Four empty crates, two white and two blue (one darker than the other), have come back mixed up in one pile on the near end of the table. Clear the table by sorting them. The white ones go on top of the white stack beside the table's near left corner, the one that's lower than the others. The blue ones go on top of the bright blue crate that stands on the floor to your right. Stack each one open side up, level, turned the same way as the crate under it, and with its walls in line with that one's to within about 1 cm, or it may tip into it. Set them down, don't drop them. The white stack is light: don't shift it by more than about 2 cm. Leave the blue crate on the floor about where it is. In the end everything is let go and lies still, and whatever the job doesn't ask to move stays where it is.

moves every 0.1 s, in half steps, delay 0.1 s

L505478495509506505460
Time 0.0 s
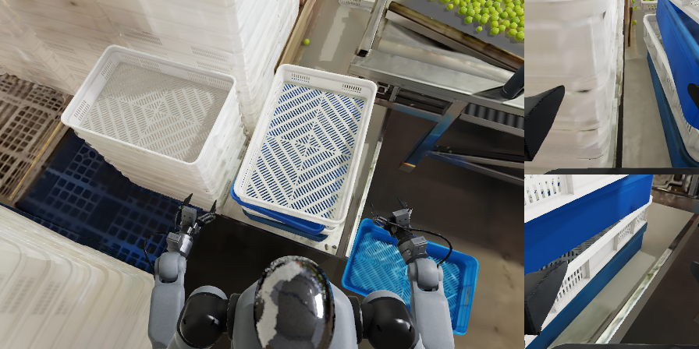C568 R584812347476530592597501525099e594776189 L419811354527525593596500472099e404781195

L508456489521512511460
L514432484532516518460
L518416482539518523473
L526406485545518526485
L530404490547518528494
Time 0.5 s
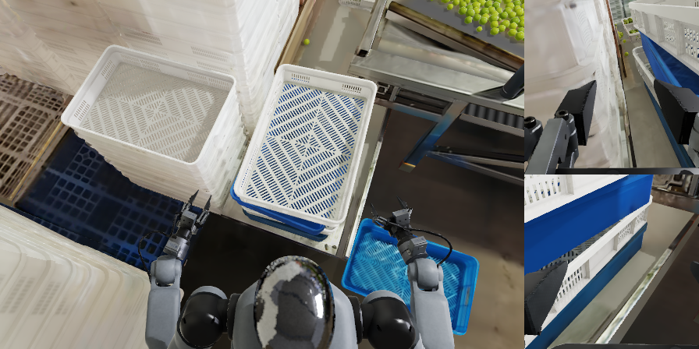C568 R584812347476530592597501525099e594776189 L423795351537505593590523463048e404779193

L536406503546516532500
L539408513548512535500
L549412529548510535500
L557418542546508536500
L566430565543506540500
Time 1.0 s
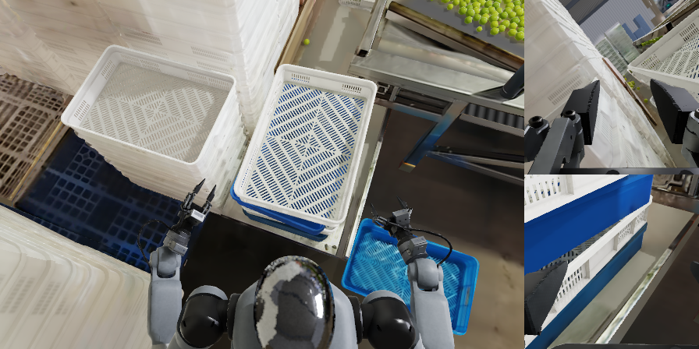C568 R584812347476530592597501525099e594776189 L434772354551482584571564471045e404786202

L572442580539504543500
L576458595530504546500
L577472601522502547500
L575486607514504550500
L576496609509506554500e450486651
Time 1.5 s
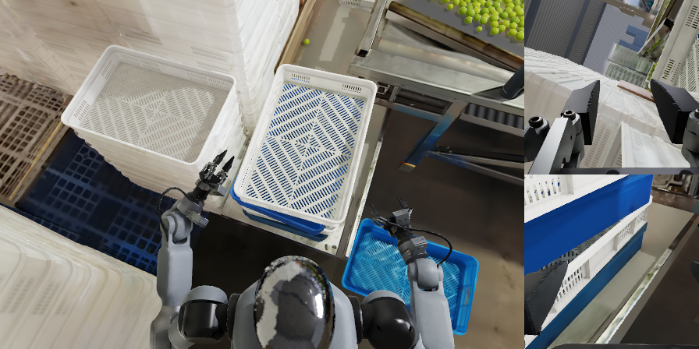C568 R584812347476530592597501525099e594776189 L453762377562485577535593490045e402797232

L565500601505508557500e440464649
L559506588498512558500
L545504571496514558500
L535504559496516558500
L523508541496518558500
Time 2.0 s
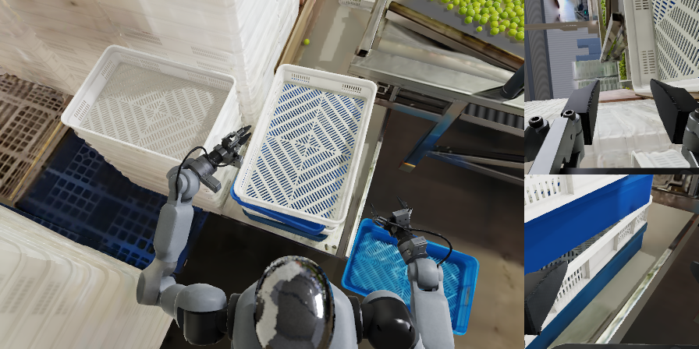C568 R584812347476530592597501525099e594776189 L469763398569519569483598490045e391787268

L514510532495518556500
L507514521495518556500e480416590
L504512515496518558500e483412582
L493516507496520558500
L496518501499522556500
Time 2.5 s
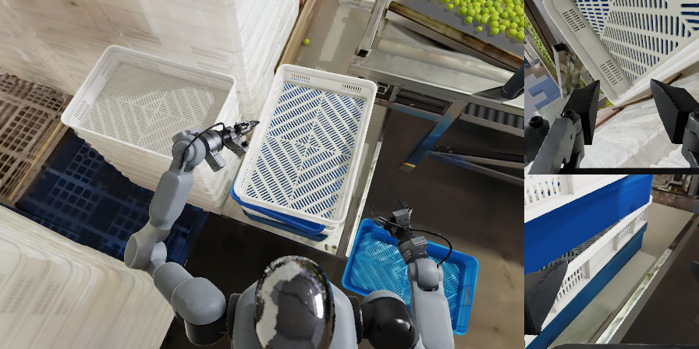C568 R584812347476530592597501525099e594776189 L472767404560557556435575493045e387768292

L492518501500518548500
L496516497499518540500e493428539
L492514497498516534500e478412527
L486512498498512530500
L490514499499512526500
